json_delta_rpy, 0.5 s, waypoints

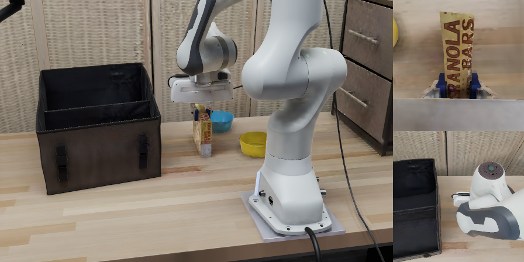R 386 145 108, -1 0 -100, 2 100 0, 27. Camera -942 389 639, 91 -15 -40, -17 -99 0

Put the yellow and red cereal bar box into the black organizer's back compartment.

{"arm": {"position": {"x": 2.6, "y": 18.4, "z": 172.6}, "rotation": {"roll": -0.1, "pitch": -0.1, "yaw": -16.3}, "grip": 0.31}}
